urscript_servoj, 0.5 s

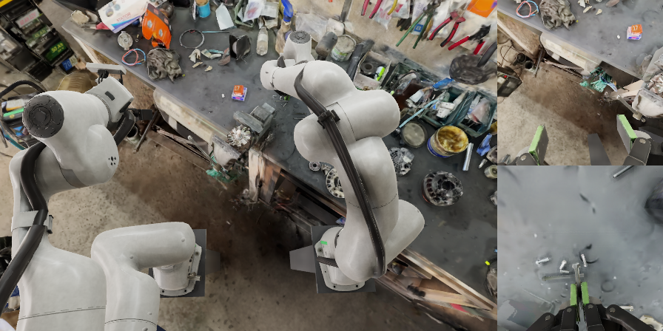R joints 36 38 -24 -103 21 137 0, 630 -148 42, -1 0 -100, 3 -100 0, 7. L joints 5 -63 5 -160 0 127 11, 354 354 401, 50 -1 -87, -2 -100 0, 87. Camera -45 32 1088, 33 0 -94, -3 -100 -1
servoj([0.6209, 0.6695, -0.4105, -1.8039, 0.3749, 2.3962, 0.0003]) # right
rq_move(234) # right
servoj([0.0877, -1.0955, 0.0890, -2.7951, -0.0032, 2.2169, 0.1907]) # left
rq_move(1) # left

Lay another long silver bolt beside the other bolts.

servoj([0.6315, 0.6546, -0.4191, -1.8214, 0.3680, 2.3981, 0.0096]) # right
rq_move(255) # right
